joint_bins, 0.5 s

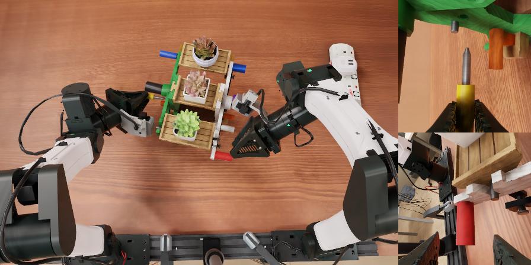R joints 12 98 67 -78 -58 -56, 210 -62 167, -34 80 -50, 67 -17 -72, 42. L joints 4 93 34 20 45 102, 370 161 95, 61 -65 -45, -52 9 -85, 13. Camera 27 19 880, 30 0 -95, -3 -100 -1

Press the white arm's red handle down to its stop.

128 128 128 128 128 128 114 126 128 132 127 128 127 0
